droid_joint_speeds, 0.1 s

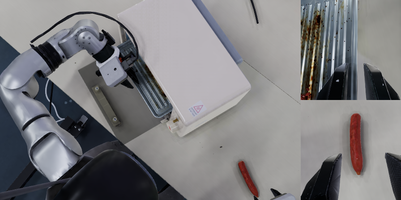R joints -4 -67 -11 2 24 10 73, 249 -235 73, 35 67 -65, 91 -41 6, 40. L joints -19 76 -17 9 -27 -32 -75, 235 176 84, 8 -72 -69, -90 25 -36, 14. Camera 69 -39 919, 19 18 -97, 69 -73 0

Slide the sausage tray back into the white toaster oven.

[0.00, 0.00, 0.00, 0.00, 0.00, 0.00, 0.00, 0.51, 0.49, -0.19, 0.37, 0.08, 0.44, -0.74, 0.65, 0.82]
